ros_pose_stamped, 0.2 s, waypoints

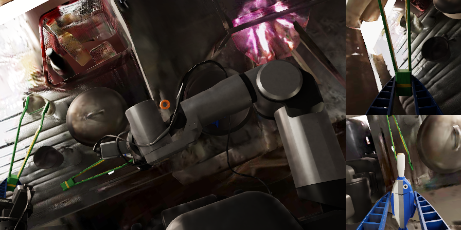R 288 81 122, 4 24 -97, 99 -14 0, 46. L 315 462 109, 81 7 -59, -40 -66 -63, 28. Camera 183 9 1001, 19 -7 -98, -32 -95 0
right_pose: {position: {x: 0.2878, y: 0.0811, z: 0.1222}, orientation: {x: -0.749, y: -0.651, z: -0.093, w: 0.079}}
right_gripper: {position: 0.0457}
left_pose: {position: {x: 0.3154, y: 0.4615, z: 0.1086}, orientation: {x: -0.819, y: 0.352, z: -0.401, w: 0.214}}
left_gripper: {position: 0.0278}

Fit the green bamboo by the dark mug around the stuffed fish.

right_pose: {position: {x: 0.2876, y: 0.0812, z: 0.1222}, orientation: {x: -0.749, y: -0.651, z: -0.093, w: 0.080}}
right_gripper: {position: 0.0010}
left_pose: {position: {x: 0.3169, y: 0.4589, z: 0.1129}, orientation: {x: -0.743, y: 0.426, z: -0.446, w: 0.260}}
left_gripper: {position: 0.0000}
